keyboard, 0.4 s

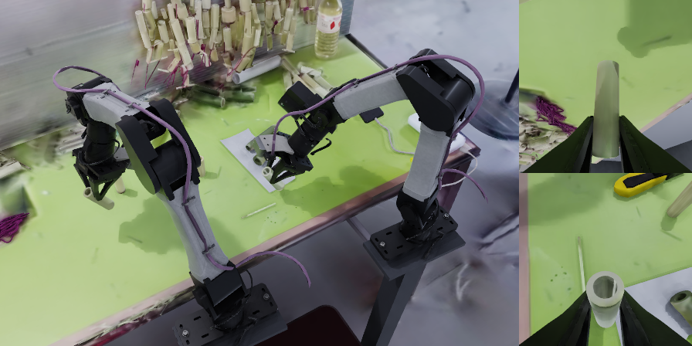R 31 938 810, -59 78 -20, -35 -3 94, 24. L -354 886 718, -25 94 -25, 72 1 -69, 23. Camera 1014, 0 75 66, 100 0 0

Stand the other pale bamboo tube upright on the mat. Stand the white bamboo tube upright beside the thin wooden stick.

R> a60 f21 s19 k6 e3 j15 x11 L> d14 f51 s27 k12 j7 x10
